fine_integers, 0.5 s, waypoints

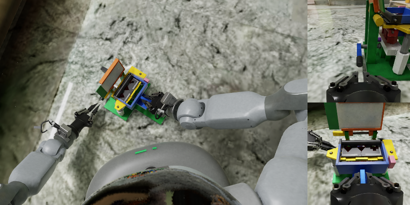R 414 -18 140, 49 50 -72, 72 -69 0, 12. L 451 187 41, 63 -61 -48, -69 -72 0, 11. Camera 115 -5 1261, 24 -5 -97, -20 -98 0
41374,-1822,13952,-24518,-10407,-9989,1210,45075,18672,4091,22429,-8959,13303,1063

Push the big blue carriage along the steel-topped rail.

42323,-872,13947,-24424,-10370,-10136,0,45080,18683,4085,22434,-8946,13291,1032
